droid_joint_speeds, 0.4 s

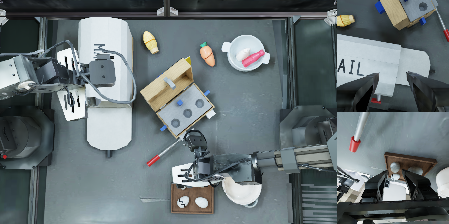R joints 11 13 28 26 29 81, -143 -57 45, -29 30 -91, -4 -95 -30, 41. L joints 23 -19 22 -4 70 13, 113 177 239, 4 -29 -96, -98 -18 1, 41. Camera -8 0 851, 11 -1 -99, 0 -100 1

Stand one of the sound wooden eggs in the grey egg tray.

[0.00, 0.07, 0.00, 0.06, -0.06, -0.07, 0.32, 0.00, 0.00, 0.00, 0.00, 0.00, 0.00, 0.31]
